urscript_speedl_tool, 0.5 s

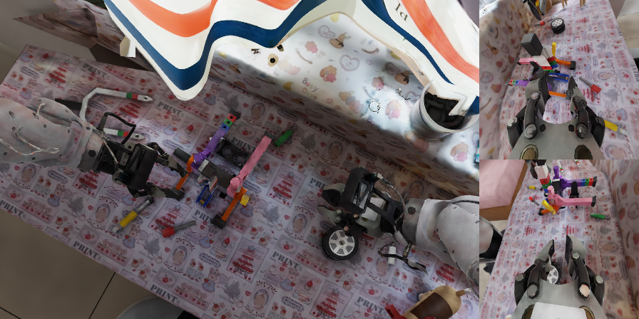R 151 929 138, -83 48 26, 40 19 90, 21. L -112 936 175, 88 39 -27, -38 23 -89, 34. Camera 1030, 0 97 23, 100 0 0

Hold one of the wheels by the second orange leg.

speedl(in_tool([-0.016, 0.028, -0.053, -0.08, -0.18, 0.34]), a=5) # right
rq_move(211) # right
speedl(in_tool([0.051, 0.054, 0.082, 0.23, 0.10, -0.26]), a=5) # left
rq_move(155) # left
